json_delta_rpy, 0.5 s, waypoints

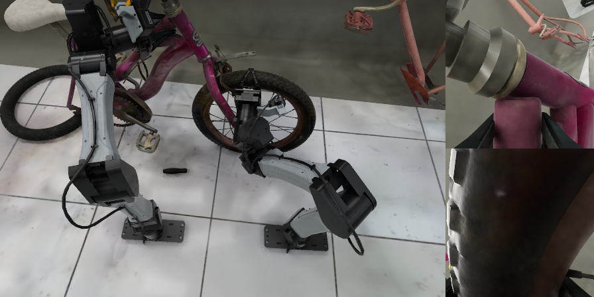R 353 -57 360, 95 -9 29, 28 -12 -95, 57. L 382 157 499, 53 -85 -4, -72 -42 -56, 33. Camera -188 -11 918, 49 3 -87, 6 -100 0

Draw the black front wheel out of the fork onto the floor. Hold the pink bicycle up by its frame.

{"right": {"position": {"x": -4.7, "y": 3.8, "z": 33.6}, "rotation": {"roll": 1.3, "pitch": -2.0, "yaw": 1.1}, "grip": 0.17}, "left": {"position": {"x": -0.7, "y": 13.1, "z": 19.4}, "rotation": {"roll": 0.4, "pitch": -1.6, "yaw": 0.7}, "grip": 0.00}}
